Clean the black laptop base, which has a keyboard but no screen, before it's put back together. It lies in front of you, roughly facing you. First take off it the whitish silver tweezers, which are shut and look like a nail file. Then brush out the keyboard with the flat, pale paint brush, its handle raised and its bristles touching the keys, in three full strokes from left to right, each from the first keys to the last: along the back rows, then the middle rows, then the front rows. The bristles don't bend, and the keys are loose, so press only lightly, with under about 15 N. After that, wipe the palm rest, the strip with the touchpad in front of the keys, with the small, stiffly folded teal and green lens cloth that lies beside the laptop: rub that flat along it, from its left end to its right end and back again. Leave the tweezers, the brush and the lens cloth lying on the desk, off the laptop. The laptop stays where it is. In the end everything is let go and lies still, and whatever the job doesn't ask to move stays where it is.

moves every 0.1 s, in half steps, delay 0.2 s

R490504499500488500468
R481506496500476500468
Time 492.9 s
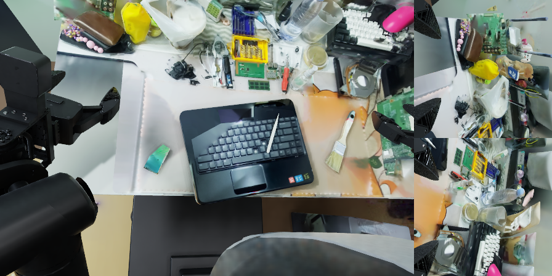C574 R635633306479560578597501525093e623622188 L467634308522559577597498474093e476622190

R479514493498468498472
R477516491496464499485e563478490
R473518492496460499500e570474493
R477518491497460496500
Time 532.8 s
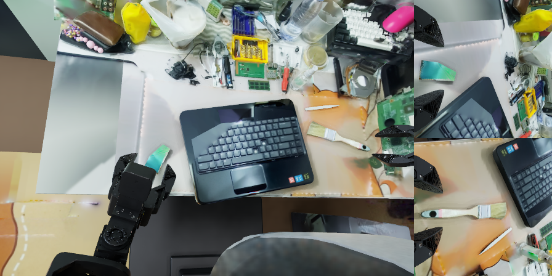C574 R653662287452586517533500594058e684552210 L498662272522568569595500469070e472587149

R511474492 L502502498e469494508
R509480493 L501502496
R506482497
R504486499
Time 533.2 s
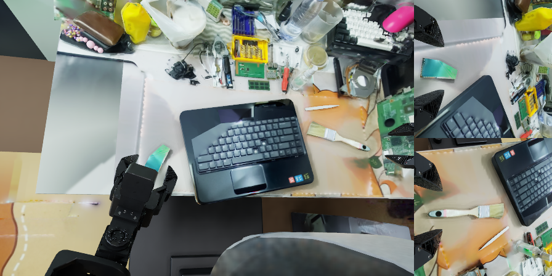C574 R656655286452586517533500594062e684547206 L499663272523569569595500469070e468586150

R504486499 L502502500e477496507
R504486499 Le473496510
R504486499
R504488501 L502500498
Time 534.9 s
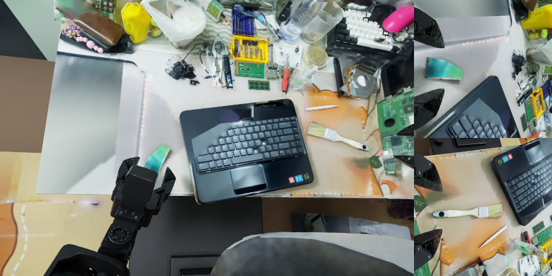C574 R657651285452586517533500594062e683545204 L499671271522570568595500469064e464588153

L502530500500500500495
L501512504500500500488
L500504502500500500488
L500500500500500500488
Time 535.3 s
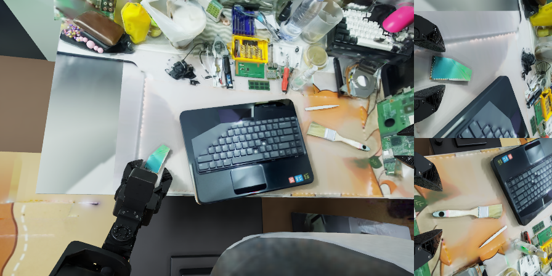C574 R657651285452586517533500594062e683545204 L499677271522570568595500468054e464590155

L500502498500500500488
L500502498498500500488
L500504498498500500488
L500502498500500500488
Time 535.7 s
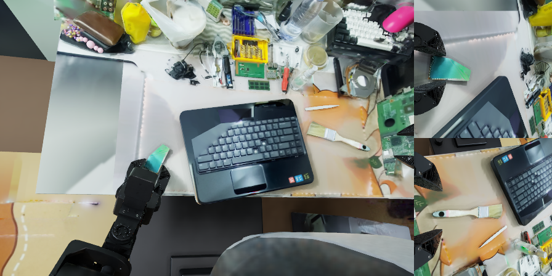C574 R657651285452586517533500594062e683545204 L499677272523569569595501468041e464591155

L500502498500500500494
L500502498498500500494
L500474498498504500494
L500444498500508500504
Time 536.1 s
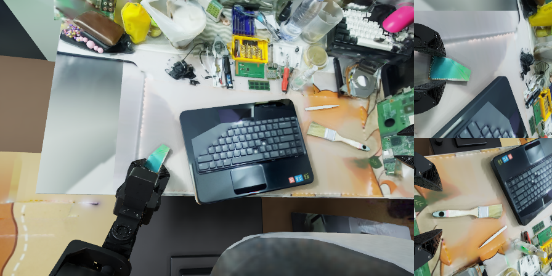C574 R657651285452586517533500594062e683545204 L499677272523569569595501468039e463590155

L501446504502522500500
L501466506504534499500
L495484507502540502500
L495488505502540502500
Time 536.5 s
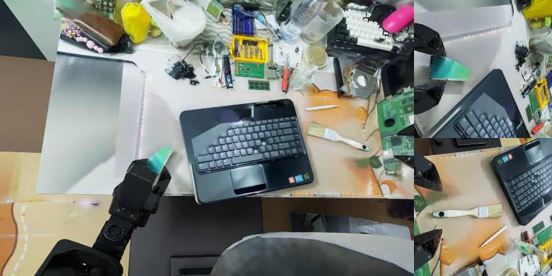C574 R657651285452586517533500594062e683545204 L500670270533570564589499455039e457586157

L495486509504538501500
L497486506502538502500
L499488504502540502500
L499486508504540501500e457492544
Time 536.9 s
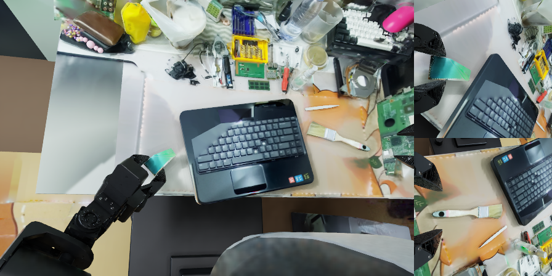C574 R657651285452586517533500594062e683545204 L500669270547570554576499435039e446583163

L497488506502540500500e462496545
L497488508502538500500
L497488510504538501500
L499486508504540501500
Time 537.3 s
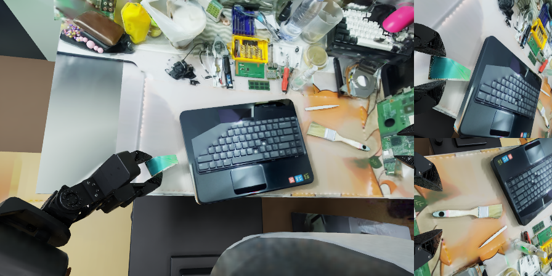C574 R657651285452586517533500594062e683545204 L500667269562570536552498414039e436581174

L499488506504538501500
L499490508504536501500
L501492506502522500500
L501494506502508500500
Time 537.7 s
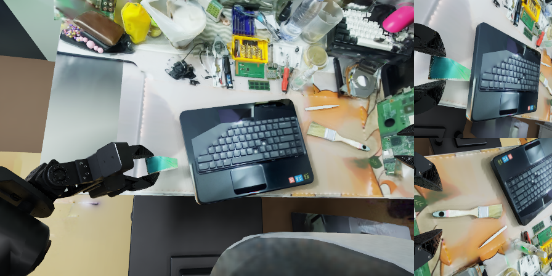C574 R657651285452586517533500594062e683545204 L500666269569570519528499404039e430579183

L504496501
L506496501
L504496501
L504494503
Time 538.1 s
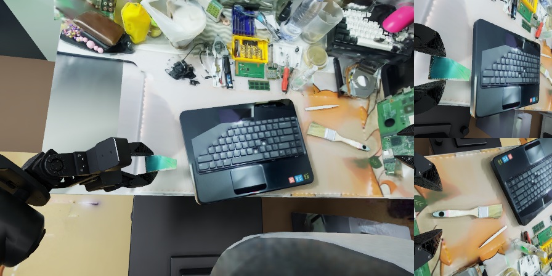C574 R657651285452586517533500594062e683545204 L500666270569570517525499403039e428579186

L503496504
L502498502
hold
hold
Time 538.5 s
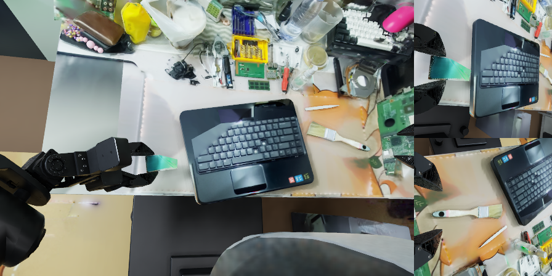C574 R657651285452586517533500594062e683545204 L500665270570570517524500403039e428579188

hold
L517500490498512502500
L532500482499524506500
L541500476499534506500
L543502474499536506500
L543504474499536508500
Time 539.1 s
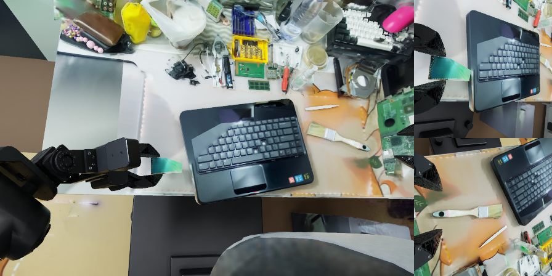C574 R657651285452586517533500594062e683545204 L505665267569572507511500401039e426578194

L543502472499534508500
L543502472501534508500e501516552
L543502472501536506500
L538512481501528504500
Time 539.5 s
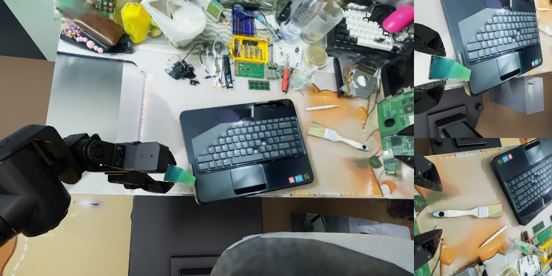C574 R657651285452586517533500594062e683545204 L513666262565576491486500401039e424579206

L531522490502518502500
L517524494500508500500
L508518497
L525512503
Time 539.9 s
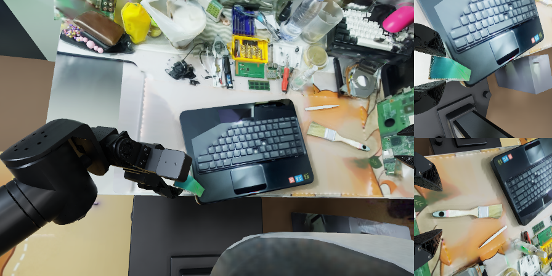C574 R657651285452586517533500594062e683545204 L519669259561577482471500404039e427586210

L547506508500500502500
L570500511500500502500
L579496514500500502500
L580494513
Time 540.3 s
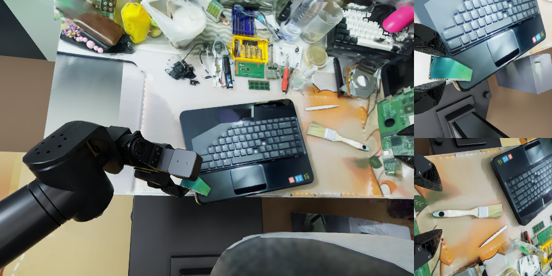C574 R657651285452586517533500594062e683545204 L525671260559579482471499404039e432595211

L580494511502500502500
L578498512
L580496509500502500500
L578498512500500502500
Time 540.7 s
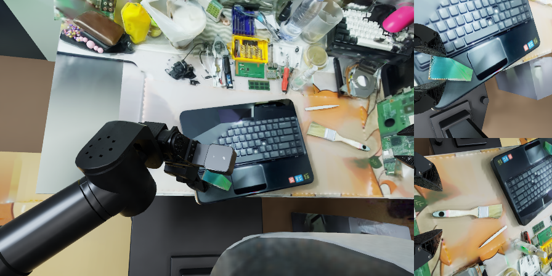C574 R657651285452586517533500594062e683545204 L538671263557580483472500404039e440605216

L578498512
L578496508500502502500
L574500510
L578498512500502502500
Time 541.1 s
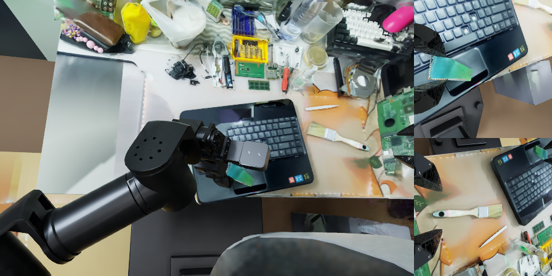C574 R657651285452586517533500594062e683545204 L553670266556581484472500404039e453614223

L574500510501500504500
L576498512
L578500510500502502500
L574500512501502504500
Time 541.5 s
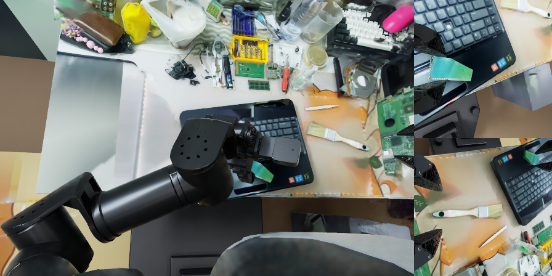C574 R657651285452586517533500594062e683545204 L567670269554583484472500404039e466620231

L574500510
L574500512501500504500e577506530
L572500513
L574500512501500504500
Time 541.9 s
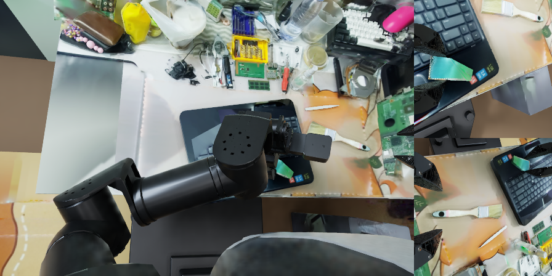C574 R657651285452586517533500594062e683545204 L581670271552584485471500404039e480622238

L574500512
L564500510501500504500
L506500499501500508500e512488527
L455500492504500512500e467488523
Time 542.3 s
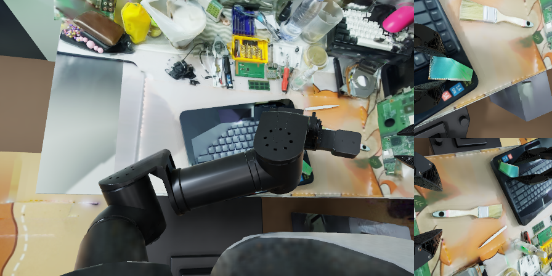C574 R657651285452586517533500594062e683545204 L596670274550585485471500404039e493621243

L428502489503500510500
L425504484503502506500
L423504484501500504500
L423504480501500504500
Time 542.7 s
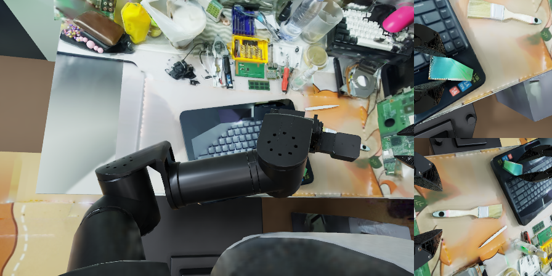C574 R657651285452586517533500594062e683545204 L586670273545588487471501404039e487619246

L425504482501500504500
L425502484499498506500
L425502484
L425502486501500504500
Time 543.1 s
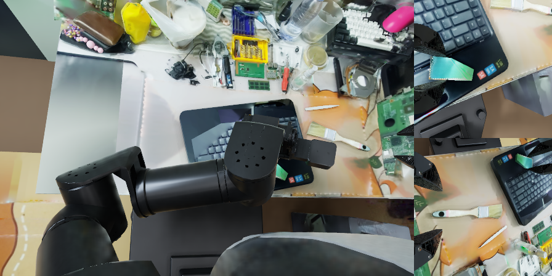C574 R657651285452586517533500594062e683545204 L573670269543589487471500404039e476619243

L425502484
L425502484501500504500
L425502484
L425502484501498504500
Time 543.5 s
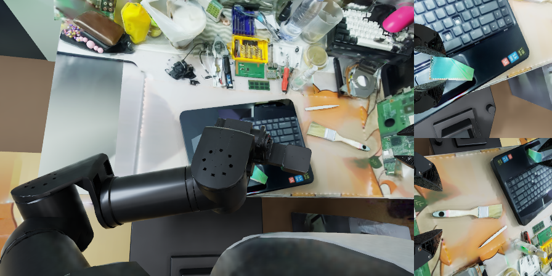C574 R657651285452586517533500594062e683545204 L557670266540591488471500404039e462615238

L423502484501498506500
L425500484
L425500484501500504500
L423502486
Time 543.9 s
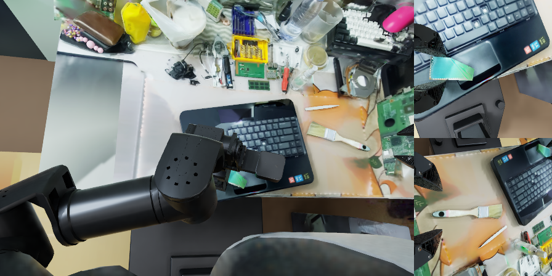C574 R657651285452586517533500594062e683545204 L544671264538592488471500404039e451611232

L425502486501498504500
L421502486501498508500
L423502486501500510500
L429502485501500510500
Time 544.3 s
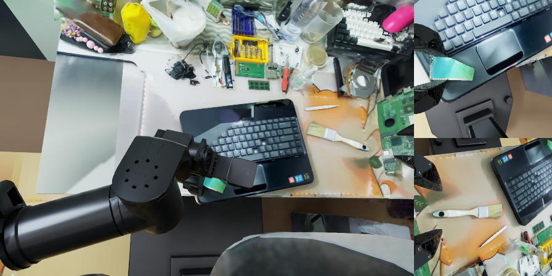C574 R657651285452586517533500594062e683545204 L530671261536593489471500404039e439602225

L457500492501498506500
L476480501
L483462510
L482450519
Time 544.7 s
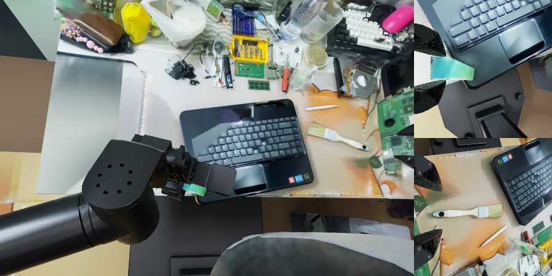C574 R657651285452586517533500594062e683545204 L519669259531594490471499404039e431593222

L483450522
L490468515
L495488509
hold
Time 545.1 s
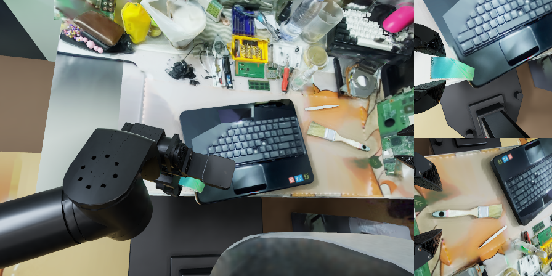C574 R657651285452586517533500594062e683545204 L516662261531594490471499404039e429590223

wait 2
L478508513499500496500
L457516526499500492500
L435524541499498494500
L433524541499498494500
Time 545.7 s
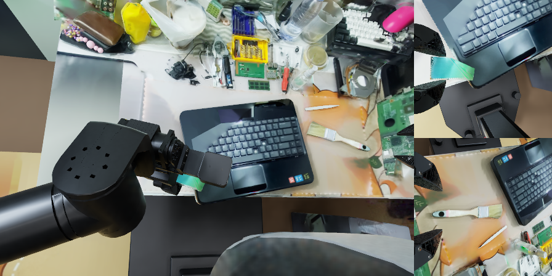C574 R657651285452586517533500594062e683545204 L513662263535593489471500404039e427585222

L439538538499498496500
L446552531497498496500
L466544517
L483538506
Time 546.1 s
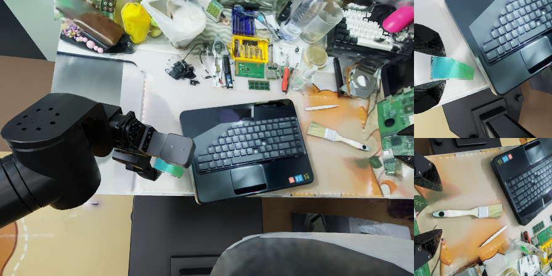C574 R657651285452586517533500594062e683545204 L503667270539591489470501404039e423577220

L500536500
L504532497
L502522498
L502512498500500500520
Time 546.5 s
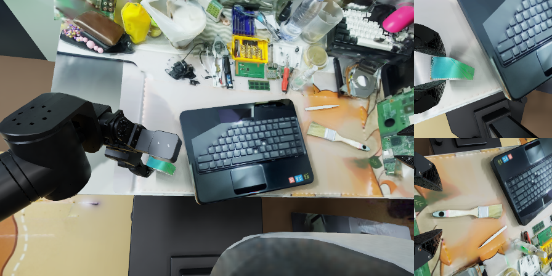C574 R657651285452586517533500594062e683545204 L500675272540591488472500404039e424580219

L502506498500500500520
L502502500500500500516
L500502500500500500506
hold
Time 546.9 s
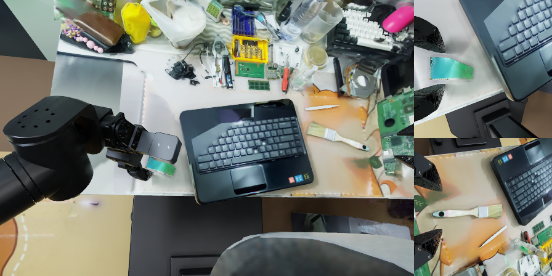C574 R657651285452586517533500594062e683545204 L500677271540591488471500404054e424581219

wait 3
L494466499
L488432500
L462408505502502502521
L442404502502502502521
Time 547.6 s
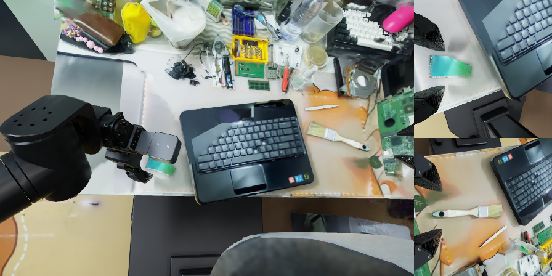C574 R657651285452586517533500594062e683545204 L500671271540591487472499404057e423572220

L434414503503502504516
L437428500501502506506e516322532
L464462499e516400516
L480490499
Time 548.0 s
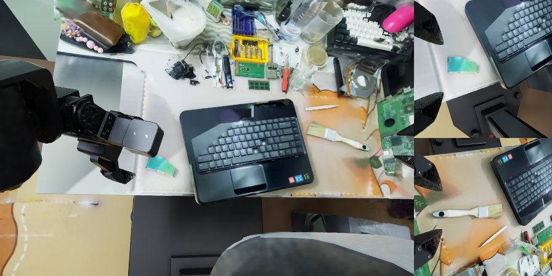C574 R657651285452586517533500594062e683545204 L491653271542590488471500404078e420546225

hold
hold
hold
hold
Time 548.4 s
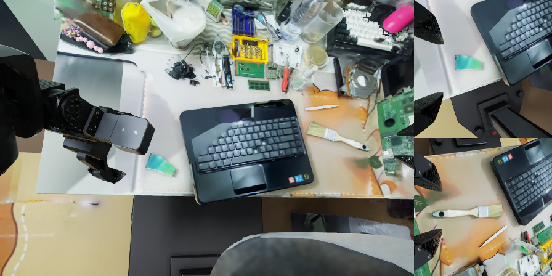C574 R657651285452586517533500594062e683545204 L488652271539591488471500404078e421537227

hold
hold
hold
hold
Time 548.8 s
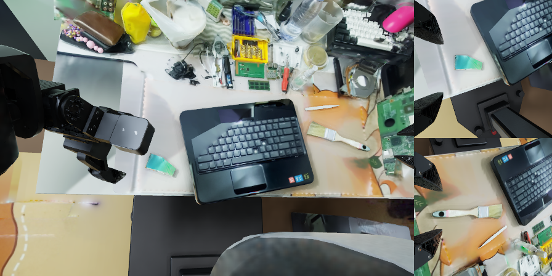C574 R657651285452586517533500594062e683545204 L488652271539591488471500404078e421537227

hold
hold
hold
hold
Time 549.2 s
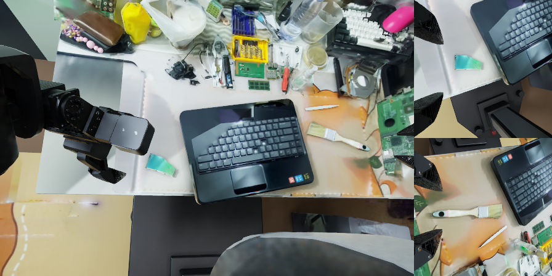C574 R657651285452586517533500594062e683545204 L488652271539591488471500404078e421537227

hold
hold
hold
hold
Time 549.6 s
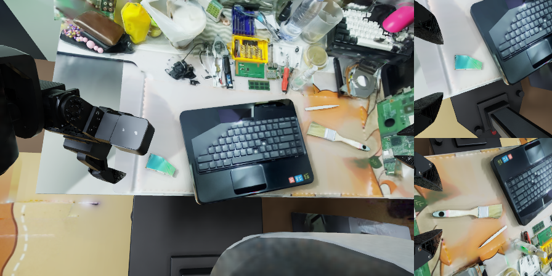C574 R657651285452586517533500594062e683545204 L488652271540591488471500404078e421537227

done
